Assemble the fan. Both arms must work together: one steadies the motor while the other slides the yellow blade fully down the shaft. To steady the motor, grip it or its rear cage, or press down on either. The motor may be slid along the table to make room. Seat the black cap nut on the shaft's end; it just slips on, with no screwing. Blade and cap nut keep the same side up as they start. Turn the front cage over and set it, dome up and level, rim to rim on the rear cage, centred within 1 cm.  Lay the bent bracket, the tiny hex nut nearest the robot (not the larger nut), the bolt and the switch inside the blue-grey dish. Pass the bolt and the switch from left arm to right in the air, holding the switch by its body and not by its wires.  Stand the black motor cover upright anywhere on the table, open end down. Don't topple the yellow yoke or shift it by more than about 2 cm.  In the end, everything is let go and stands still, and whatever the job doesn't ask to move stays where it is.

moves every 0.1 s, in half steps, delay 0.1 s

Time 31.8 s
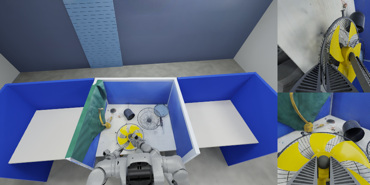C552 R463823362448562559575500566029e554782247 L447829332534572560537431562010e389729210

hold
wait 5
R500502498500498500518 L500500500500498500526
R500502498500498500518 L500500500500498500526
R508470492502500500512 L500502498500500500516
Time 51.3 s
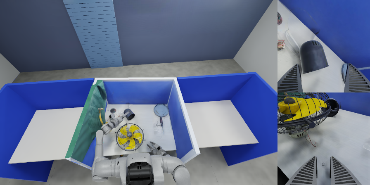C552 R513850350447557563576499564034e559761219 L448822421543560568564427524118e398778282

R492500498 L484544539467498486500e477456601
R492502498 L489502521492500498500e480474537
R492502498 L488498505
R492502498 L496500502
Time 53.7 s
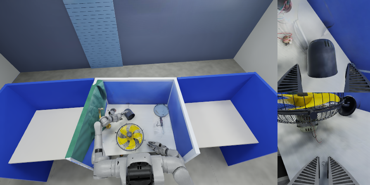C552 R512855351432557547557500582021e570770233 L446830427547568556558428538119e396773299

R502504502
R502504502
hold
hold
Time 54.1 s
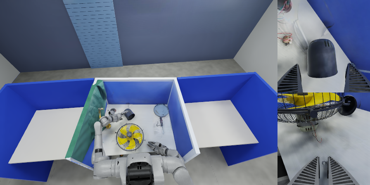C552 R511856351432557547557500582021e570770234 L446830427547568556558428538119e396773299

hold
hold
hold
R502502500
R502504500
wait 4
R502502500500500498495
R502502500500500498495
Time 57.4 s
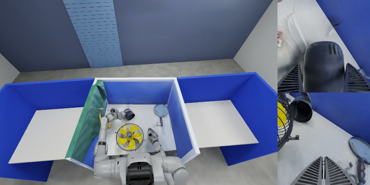C552 R517840391486557581583463541005e546777239 L453843437543574551560434546112e400768314

R538488626506528504500 L502500500500500500492
R542498618501522512500 L502500500500500500492
R554508615497520518500 L500502498500500500492
R549512611493516522500 L500502498498500500492
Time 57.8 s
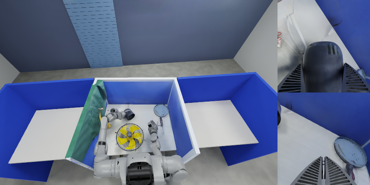C552 R526840414500555583590465524005e533784259 L453843437544574551559434545102e400768314

R551512611493514522500 L500502498498500500495
R551510613495514522500 L500502500500500500495
R551512613495514524500 L500502498500500500506
R549512613495514524500
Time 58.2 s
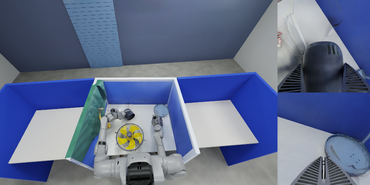C552 R537845434500560580597480515005e530786282 L453843437544574551559434546101e400767314

R549508613495514524500
R546506614497514524500e522470631
R537506598499510518500e523468609
R540508580500508510500
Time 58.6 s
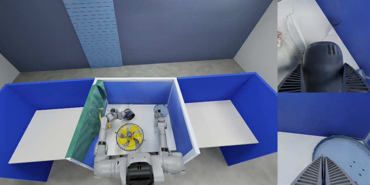C552 R546851453497564577600496507005e532782306 L453843437544574551559434545101e400768314

R519516553500506506500
R506520536
R503510520502502500518 Le492494502
R505496510502500500518 Le492492502
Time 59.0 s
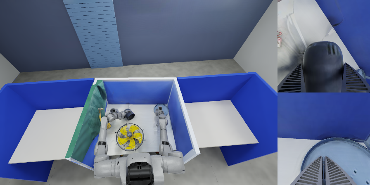C552 R549856462497565576600499504008e533777317 L453843437544574551559434545101e400767314

R508492506502500502511 L496502502
R506492506 L494502502
R504494506 L494502502
R504494506 L494502502
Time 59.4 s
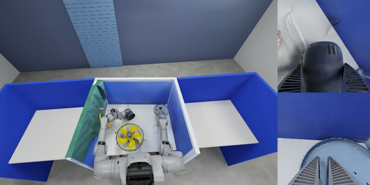C552 R549856462497565576600500504021e534777317 L454843437544574551559433545102e399767314

R502496504 L496502502
R502496502 L496502502
L496502500
L496502500
L496502502
L496502502
R500478492 L508476502510506508500
R501456484 L520452505519514515500
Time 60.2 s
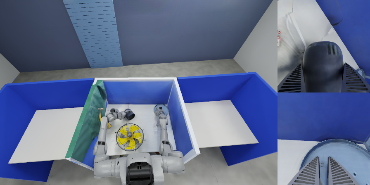C552 R550854463497564577600500504021e534777317 L454843437544574551560434544102e398767314

R499454476 L525442515533524522500
R495456474 L523448525543532526500
R491468437504494498509 L521454529549538530500
R487480401508490498509 L516460533550540535500
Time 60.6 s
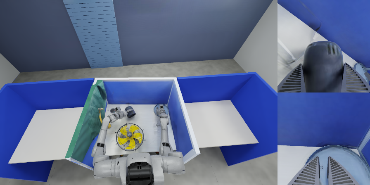C552 R550842459496562578600501504023e534780311 L458834441541568561577439516102e396766312

R490502377506488500513 L516468541552538535500
R490504377504486500509 L516472547552538533500
R490510381502486500509 L516478551552538533500
R492516387500488498505 L511484557552536533500
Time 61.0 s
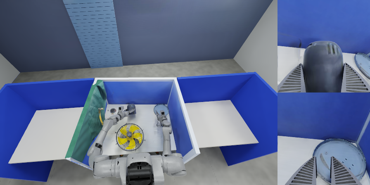C552 R548839439489558581599501513037e537786289 L463831447545555570589462473102e391762313

R495528392496490498500 L513486557551536531500
R495534396492490498500 L515486557549536530500
R495536398490488498500 L510498543533522518500
R495536398490488496500 L509510526518510507500
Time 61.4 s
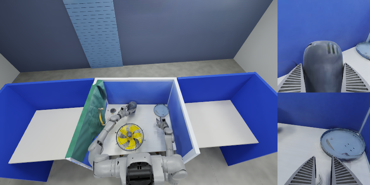C552 R546843419483560578598500521040e540787271 L465832456552542574583496444101e394759320

R499526436494494498500 L507508510508504502500
R499514474 L510494506
R500504494 L506488504
R498502496 L506490502
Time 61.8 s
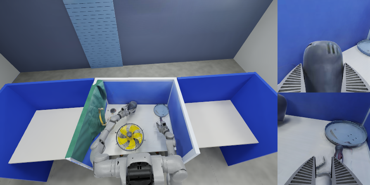C552 R546846409481562576597500524040e543786263 L465834458553540575581501442101e398759322

R498502496 L506492502
L504492502
L504494502
L502496502
hold
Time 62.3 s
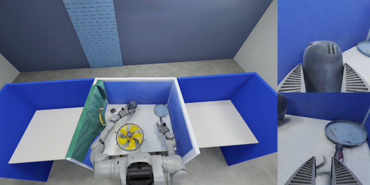C552 R546846408481562576597500524040e543786262 L466834459554539575581501441101e398760322

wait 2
Le513522485
Le526544469
L511518487e540556464
L511516489e550556464
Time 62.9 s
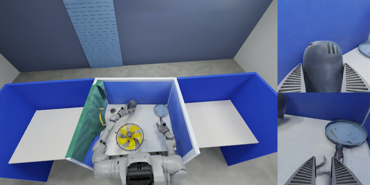C552 R546846408481562576597500524040e543786262 L465831460553538576581503442101e400763320

L513516487
L515526479492502496500
L497522484494500498500
L492514492
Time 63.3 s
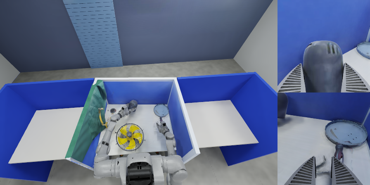C552 R546846408481562576597500524040e543786262 L467832460554538575581502441101e404768317

L496510494
L494504500
L494502502
L494502500
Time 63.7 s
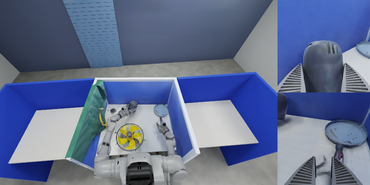C552 R546846408481562576597500524040e543786262 L467833459554539575581500441101e406769316

hold
hold
hold
hold
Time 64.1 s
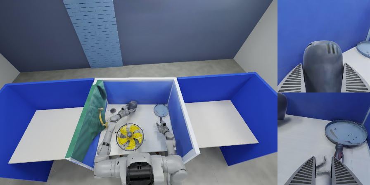C552 R546846408481562576597500524040e543786264 L466833459554539575581501441101e406770316

R497508520492498498495 L500510500
R492516540486498495495 L500522500
R494516550486498495492 L502520502
R496514546488498495492 L504514502
R499516528492498496492 L502512502
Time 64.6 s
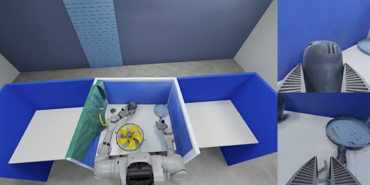C552 R544850414481569570597500526030e544788273 L466837459554539575581500442101e407769317

R501518512498500498492 L502516500
R504524502498500500495 L495518490
R504524500 L487520479
R504518502 L483524471
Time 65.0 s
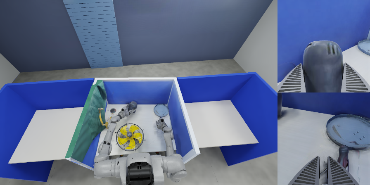C552 R543854416481571568597500526020e544788277 L466838459554538575581501441101e407769318

R504512502 L481524471
R504506502502500500495 L483522473
R504502502502502500495 L483518477
R506504500500502500492 L489510485
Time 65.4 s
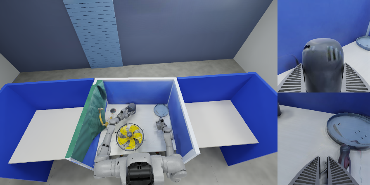C552 R543855417481570569596500527016e544788277 L463842454554539575581501441101e405771314

R506504500498502500494 L491508490
R506502500498500500495 L491508490
R506502500500500500495 L491508490
R504502500 L492506494
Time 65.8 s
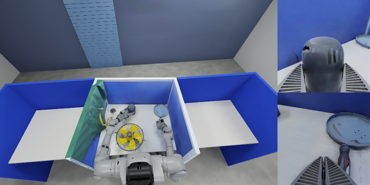C552 R543855417481570568596500526004e544788277 L461844452554539575581501441101e405772312

L492504494
L492506494
L492506494
R500500500500500500506 L492506494
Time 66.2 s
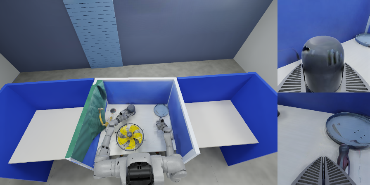C552 R544855417481570569596500526002e544788277 L460845450554539575581501441100e404772311

L492506494
L494504496500500500520
L494502498500500500520
L496500500500500500513
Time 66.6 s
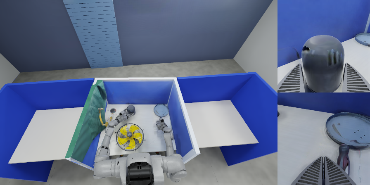C552 R544855417481570569596500526002e544788277 L460845449554539574581501441112e404772310

hold
hold
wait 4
R502470502 L495470490
R502440506 L487442481500498500500
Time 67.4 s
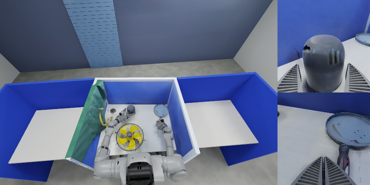C552 R544855417481570568597500526002e544788278 L459844449554539575581501441119e403772309

R518432547508508500500 L477428475496480502500
R518460545508508498500 L481452475494476504500
R525468559508512498500 L486440463490468504500
R538468588512516501500 L450442457486446503495
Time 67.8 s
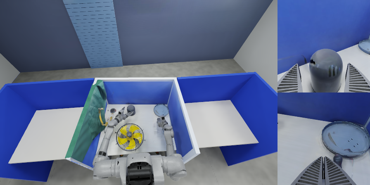C552 R546846423484568571597500522002e543788283 L455830446543541580588501452119e401777296

R549462613516522501500 L435448445484434501495
R544470614512520501500 L429490440480434501492
R539480612508518500500 L424508450478436501492
R543494608502516500500 L432544467474448497492
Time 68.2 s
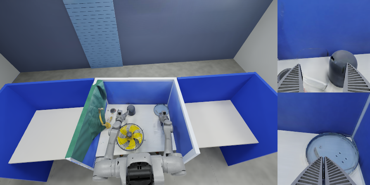C552 R555843442494564577600499509002e539785297 L439822438503551586600501495109e414784286

R539506604498514500500 L443570481470458493492
R541518600492512500500 L442590493468464494492
R539524598490510502500 L450596500468466494492
R534518580492508500500 L474556501482480495492
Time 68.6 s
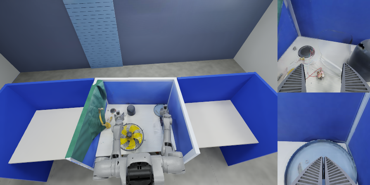C552 R563849460500567574600500500002e538778317 L425838433481568571597500526096e429786292

R521514561 L504512504494496498492
R510516541 L502500500500500500492e484498503
R507520528 L498502498500500500492e480500501
R503508518502502500516 L490500498500500502492
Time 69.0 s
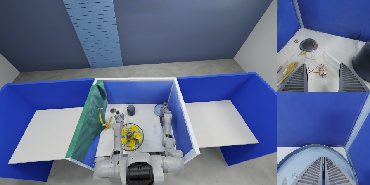C552 R567854469502570572600500497002e540769331 L425842434479571567595499530082e431784298

R504498508500502500516 L494500498498500502492
R502496502500500500511 L500502498498500500492
R500496502 L500500500500500500492
R500496502 L500500500500500500492
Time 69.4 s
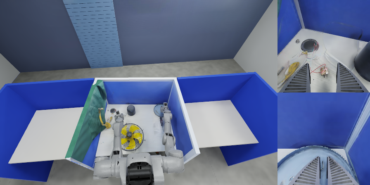C552 R567855471503569572600500497017e541767333 L424842434479572566595500530069e430784298

R498496502 L498500500500500500492
R498496502 L500500500500500500492
L500500500500500500492
L502500500500500500493
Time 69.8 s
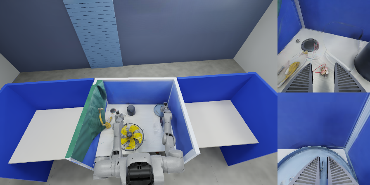C552 R567855471503569572600500497017e541767333 L424842434479572566595500530055e430784298

hold
hold
hold
L498520506492494498495
L497538514482488495495
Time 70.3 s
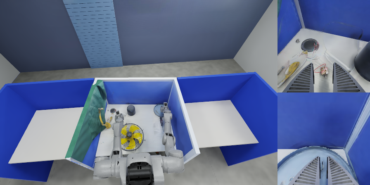C552 R567855471503569572600500497017e541767333 L423843434478572565595501531049e431784299

L503538516486490493495
L509528514492494496500
L502530506
L500526504e478496507
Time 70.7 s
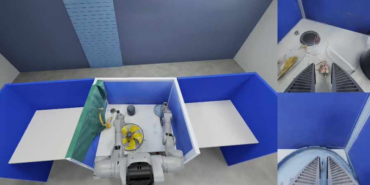C552 R567855471503569572600500497017e541767333 L423851435477578558593501537043e433781306

L496516502500500500495e476500501
L486506499500500502495
L492500498500500500494
L496500500500500500494
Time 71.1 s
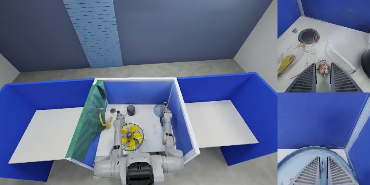C552 R567855471503569572600500497017e541767333 L423854436477578558593501537037e430781307

L498502500500500500494
L500502498500500500494
L500500500500500500494
L500500500500500500494
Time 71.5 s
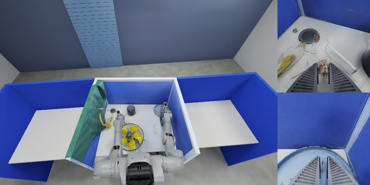C552 R567855471503569572600500497017e541767333 L423854436477578557593501537027e430781307

L500500500500500500494
L498500500500500500494
L500500500500500500494
L500500500500500500495
